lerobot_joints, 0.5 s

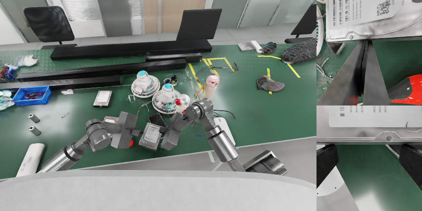R joints 132 -94 -121 -75 31 96 -35, 435 -29 69, 11 33 -94, 95 -30 0, 74. L joints -97 -87 142 -110 -7 75 59, 474 95 79, 37 -47 -80, -81 26 -52, 0. Torso joints 303. Base. Head 0 52. Camera 59 2 821, 63 0 -77, 1 -100 1
{"right_j1.pos": 132.3, "right_j2.pos": -94.0, "right_j3.pos": -121.0, "right_j4.pos": -74.7, "right_j5.pos": 31.4, "right_j6.pos": 96.4, "right_j7.pos": -35.3, "right_grip.pos": 79, "left_j1.pos": -97.3, "left_j2.pos": -86.7, "left_j3.pos": 142.0, "left_j4.pos": -109.5, "left_j5.pos": -6.7, "left_j6.pos": 74.6, "left_j7.pos": 58.7, "left_grip.pos": 0, "t1.pos": 302.7, "forward.pos": 0.0, "left.pos": 0.0, "turn_left.pos": 0.0, "pan.pos": 0.0, "tilt.pos": 52.0}

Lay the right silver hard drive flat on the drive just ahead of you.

{"right_j1.pos": 137.2, "right_j2.pos": -102.4, "right_j3.pos": -124.8, "right_j4.pos": -62.6, "right_j5.pos": 29.8, "right_j6.pos": 90.6, "right_j7.pos": -33.5, "right_grip.pos": 77, "left_j1.pos": -95.9, "left_j2.pos": -77.0, "left_j3.pos": 137.2, "left_j4.pos": -114.9, "left_j5.pos": -13.2, "left_j6.pos": 72.4, "left_j7.pos": 60.3, "left_grip.pos": 0, "t1.pos": 302.7, "forward.pos": 0.0, "left.pos": 0.1, "turn_left.pos": 0.0, "pan.pos": 0.0, "tilt.pos": 52.0}
